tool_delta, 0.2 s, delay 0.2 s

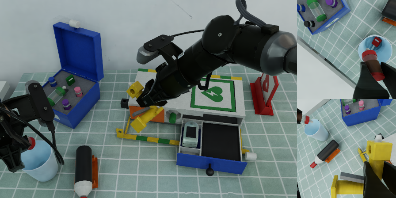R -24 399 356, -65 74 17, 53 28 80, 20. L -277 416 266, -17 94 29, 47 33 -82, 27. Camera 557, -3 75 66, 100 4 0

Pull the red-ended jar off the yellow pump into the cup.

R500500500500500500480 L502502505500500500473
